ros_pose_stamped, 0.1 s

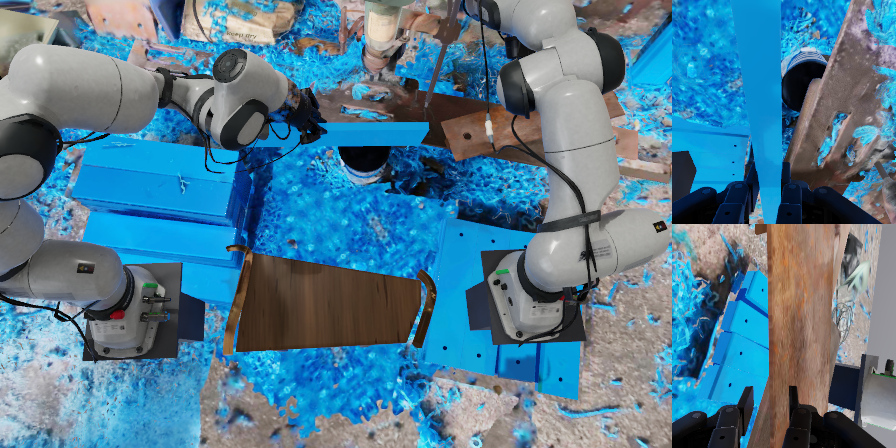R 507 -576 19, -79 -20 -58, -56 -13 82, 34. L 366 -1 158, 12 -43 -89, 99 -1 14, 22. Camera -175 -17 1163, 28 -1 -96, -4 -100 0
right_pose: {position: {x: 0.5068, y: -0.5758, z: 0.0187}, orientation: {x: 0.698, y: -0.549, z: -0.281, w: 0.363}}
right_gripper: {position: 0.0337}
left_pose: {position: {x: 0.3657, y: -0.0015, z: 0.1583}, orientation: {x: 0.701, y: 0.674, z: -0.110, w: 0.204}}
left_gripper: {position: 0.0218}

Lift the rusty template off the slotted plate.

right_pose: {position: {x: 0.4987, y: -0.5774, z: 0.0200}, orientation: {x: 0.705, y: -0.550, z: -0.278, w: 0.352}}
right_gripper: {position: 0.0341}
left_pose: {position: {x: 0.3660, y: -0.0013, z: 0.1584}, orientation: {x: 0.701, y: 0.674, z: -0.109, w: 0.205}}
left_gripper: {position: 0.0005}
